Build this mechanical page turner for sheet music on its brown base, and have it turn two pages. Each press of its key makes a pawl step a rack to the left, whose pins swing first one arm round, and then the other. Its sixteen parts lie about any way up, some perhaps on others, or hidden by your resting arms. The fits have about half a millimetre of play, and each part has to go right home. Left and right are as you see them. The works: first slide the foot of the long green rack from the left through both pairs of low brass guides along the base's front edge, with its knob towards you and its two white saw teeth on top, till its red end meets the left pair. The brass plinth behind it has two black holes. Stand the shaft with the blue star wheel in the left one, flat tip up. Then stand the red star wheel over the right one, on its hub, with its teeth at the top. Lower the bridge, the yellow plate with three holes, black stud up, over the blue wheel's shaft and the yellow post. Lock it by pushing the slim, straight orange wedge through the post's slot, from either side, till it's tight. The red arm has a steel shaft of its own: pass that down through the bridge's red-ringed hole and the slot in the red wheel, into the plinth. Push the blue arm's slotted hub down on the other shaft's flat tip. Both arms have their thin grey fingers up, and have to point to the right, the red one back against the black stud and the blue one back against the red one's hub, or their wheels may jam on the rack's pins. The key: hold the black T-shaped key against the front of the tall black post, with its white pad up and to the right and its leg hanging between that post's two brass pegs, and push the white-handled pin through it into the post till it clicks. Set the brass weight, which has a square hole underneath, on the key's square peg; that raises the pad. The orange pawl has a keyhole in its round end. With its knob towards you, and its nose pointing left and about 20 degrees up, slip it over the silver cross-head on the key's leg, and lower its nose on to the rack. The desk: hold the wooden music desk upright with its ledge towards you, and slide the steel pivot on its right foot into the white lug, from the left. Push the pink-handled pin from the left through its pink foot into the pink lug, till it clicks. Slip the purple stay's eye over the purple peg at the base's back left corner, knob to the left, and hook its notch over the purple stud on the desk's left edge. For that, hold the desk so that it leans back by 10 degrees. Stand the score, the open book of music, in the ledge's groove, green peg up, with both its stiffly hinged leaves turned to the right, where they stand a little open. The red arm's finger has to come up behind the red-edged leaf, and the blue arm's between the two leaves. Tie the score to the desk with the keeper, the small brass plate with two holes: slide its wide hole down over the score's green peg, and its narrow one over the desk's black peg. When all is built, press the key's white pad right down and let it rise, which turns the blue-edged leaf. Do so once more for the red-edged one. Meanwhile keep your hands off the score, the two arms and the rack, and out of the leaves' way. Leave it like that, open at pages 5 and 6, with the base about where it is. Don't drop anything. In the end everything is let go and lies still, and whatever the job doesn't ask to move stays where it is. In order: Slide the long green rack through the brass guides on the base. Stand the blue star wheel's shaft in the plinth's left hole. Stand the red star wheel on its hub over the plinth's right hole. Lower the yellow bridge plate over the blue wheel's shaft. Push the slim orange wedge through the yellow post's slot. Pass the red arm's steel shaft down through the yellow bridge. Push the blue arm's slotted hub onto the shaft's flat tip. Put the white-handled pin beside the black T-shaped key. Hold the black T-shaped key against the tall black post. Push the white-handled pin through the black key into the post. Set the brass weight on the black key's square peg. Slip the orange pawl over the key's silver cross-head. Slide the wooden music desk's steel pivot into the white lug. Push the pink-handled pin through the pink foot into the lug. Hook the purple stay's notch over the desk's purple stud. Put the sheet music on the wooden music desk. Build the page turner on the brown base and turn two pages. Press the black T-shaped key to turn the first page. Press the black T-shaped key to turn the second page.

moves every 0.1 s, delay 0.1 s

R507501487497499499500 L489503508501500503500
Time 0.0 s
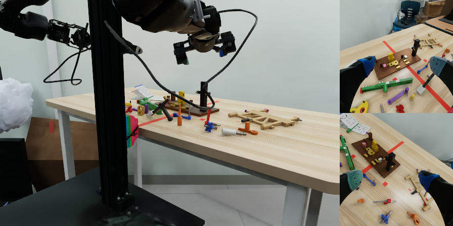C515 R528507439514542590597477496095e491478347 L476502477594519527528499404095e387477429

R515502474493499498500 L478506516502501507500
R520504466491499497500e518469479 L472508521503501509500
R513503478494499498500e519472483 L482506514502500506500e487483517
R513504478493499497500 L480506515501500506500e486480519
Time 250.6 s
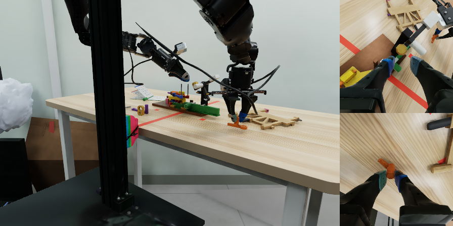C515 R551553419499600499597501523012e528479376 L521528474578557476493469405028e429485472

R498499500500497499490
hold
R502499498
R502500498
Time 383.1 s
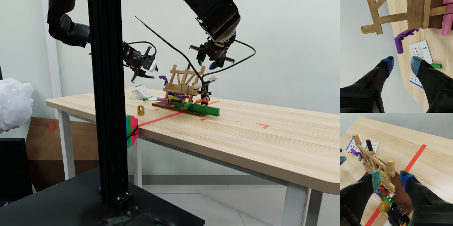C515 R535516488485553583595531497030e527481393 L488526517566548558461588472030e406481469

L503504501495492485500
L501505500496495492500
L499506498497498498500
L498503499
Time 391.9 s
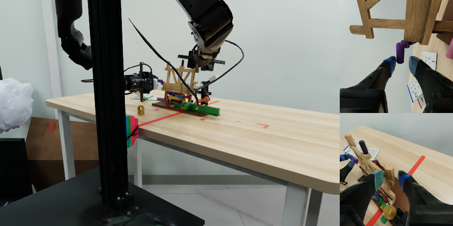C515 R527517487495538592599514500024e523485386 L489533516571502570500600497023e420493457

L501497502
R499497495 L497498497
R500495490 L493498493
R501497491 L493500493e493503489
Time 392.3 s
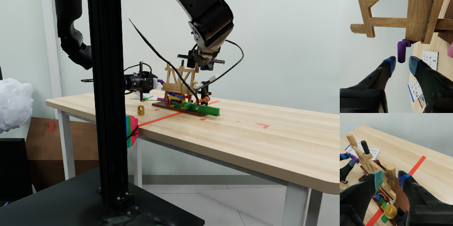C515 R527516485494538592599513501024e523484385 L487533515570501571501600498024e419493456

R501497493 L494501493e495503487
R500496493 L494500495
R502496492 L496499493
R502497492 L496499493
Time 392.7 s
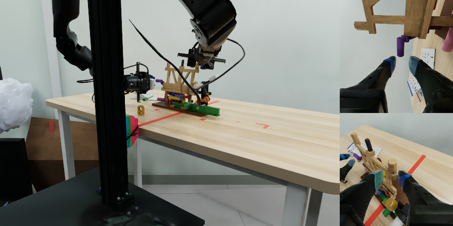C515 R527515482493538592599513502024e524484382 L486533512571501570501600497024e417494453

R502497492 L494500495
R502497493 L494500496e496502489
R502498496 L497499497e498502490
R501499499 L499500498
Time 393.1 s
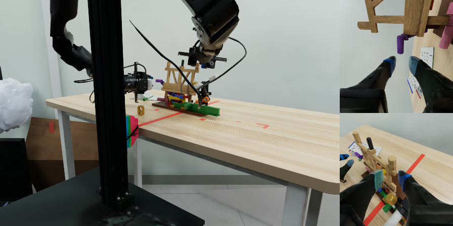C515 R527514480493538592599513502024e524483379 L483533512570501571500600498024e415494451

L501500498
L502500498
L502500498
L502500498
L501500498
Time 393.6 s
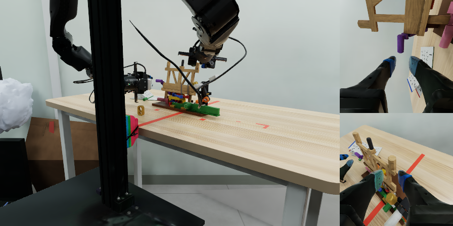C515 R527514480493538592599513502024e524483379 L483533511570501571500600498024e415494450

hold
hold
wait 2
L498500501501503507500
L495500501502505515500
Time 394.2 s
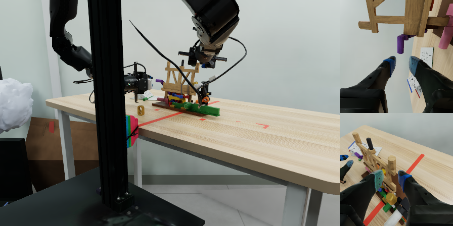C515 R527514480493538592599513502024e524483379 L484533511572503570499600497024e414494451

L490498505504506517500
L491497504504507516500
L491497504503506517500
L490497504503506517500
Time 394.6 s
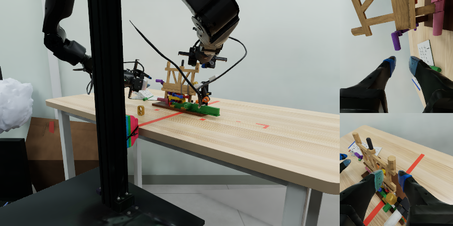C515 R527514480493538592599513501024e524483379 L480533512575520563472596503024e406489454

L490498506503507516500
L489500507503507517500
L490502509503507517500
L491502510503507516500
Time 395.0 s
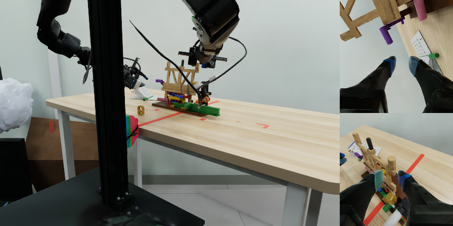C515 R527514480493538592599513501024e524483379 L476534514574535558452587508024e401485458

L492504513504506516500
L492506515504507517500
L493509516503507517500
L491511520504506517500
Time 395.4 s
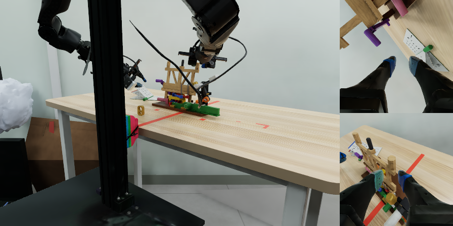C515 R527514480493538592599513501024e524483379 L473537517570551551434573517024e400481464

L492513520504506517500e511490522
L493515521504506517500e514490523
L494514520504506517500
L495512518503504515500
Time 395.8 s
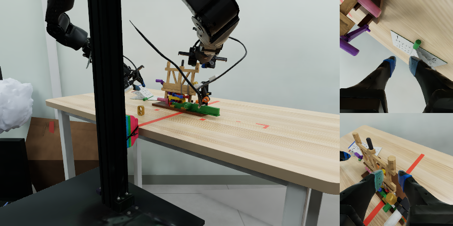C515 R527514480493538592599513501024e524483379 L471543524560564547421554527024e405478471

L498508512502503510500
L499506510502503509500e511493513
L498506510502503510500e512491514
L498503511503503509500
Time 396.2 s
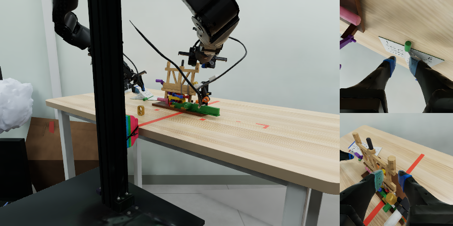C515 R527514480493538592599513501024e524483379 L470549527551574545414538535024e410477475

L497503511502502507500
L500505507502503509500
L500505508503504511500
L501503507502504511500e514492511
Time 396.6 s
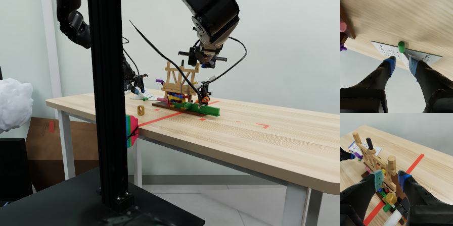C515 R527514480493538592599513501024e524483379 L469550529544578545412528538024e413476477

L500500506501502506500e509492509
L500497506
L499498504
L499498504
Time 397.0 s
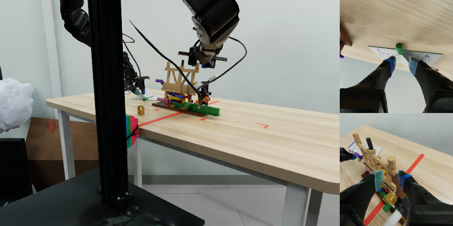C515 R527514480493538592599513501024e524483379 L469551530539581544411520541024e417475480

L500498504
L500498503
hold
hold
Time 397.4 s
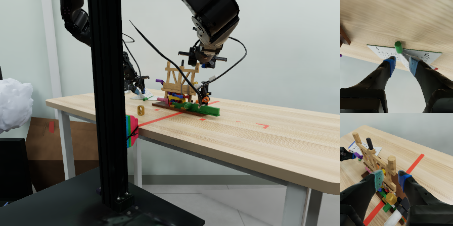C515 R527514480493538592599513501024e524483379 L469551531538581545411520541024e417475480

hold
L505504502
L509507503501500499500
L510508503
L505505502
L502504504
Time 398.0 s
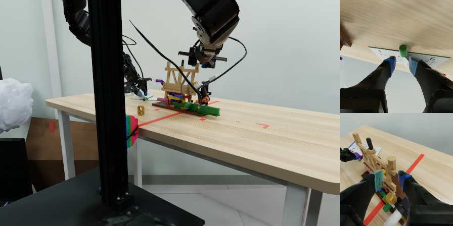C515 R527514480493538592599513501024e524483379 L472553531540580545411521541024e421477479

L502505504
L503506504
L502506504
L502506504
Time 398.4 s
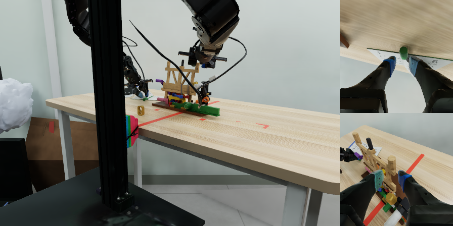C515 R527514480493538592599513501024e524483379 L473555533540580545411521541024e424478479

L501505503
L500502502500500500477
L499501501500500500477
L500500500500500500485
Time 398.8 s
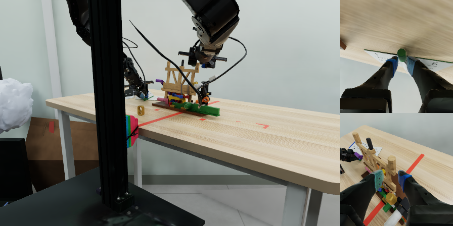C515 R527514480493538592599513501024e524483379 L473557534540580545411521540016e427479478

L500500499499500500486
L500500499500500500486
hold
hold
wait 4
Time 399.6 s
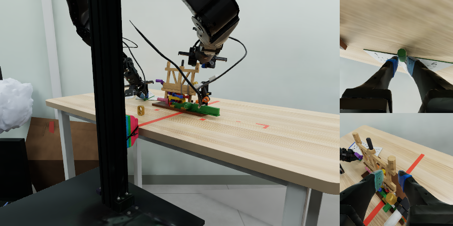C515 R527514480493538592599513501024e524483379 L474557534540580545411522541015e427479478

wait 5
L492500502500498500490
L484499503500496500490
L485500502500497500490
L489500501500498499490
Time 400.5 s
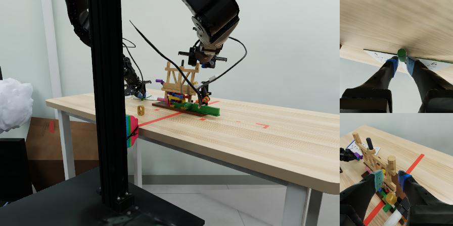C515 R527514480493538592599513501024e524483379 L469556535538580546410520539015e425478478

L490500501500497499490
L488500502500497500490
L493500501
L496500501
